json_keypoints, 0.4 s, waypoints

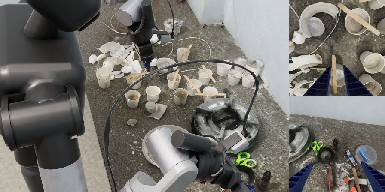R 437 -294 180, 79 13 -60, 18 -98 1, 103. L 364 301 83, 21 1 -98, 2 -100 0, 27. Camera 43 -738 979, 20 69 -70, 96 -28 0
{"right": {"points": [342.3, -310.5, 251.8, 426.2, -233.6, 179.4, 448.2, -355.0, 181.1]}, "left": {"points": [337.8, 300.1, 200.6, 364.0, 277.4, 83.3, 363.1, 324.8, 83.5]}}

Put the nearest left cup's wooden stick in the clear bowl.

{"right": {"points": [342.5, -310.1, 252.1, 426.5, -233.3, 179.7, 448.4, -354.7, 181.4]}, "left": {"points": [335.4, 309.8, 196.6, 362.2, 286.1, 79.5, 361.9, 334.3, 79.6]}}
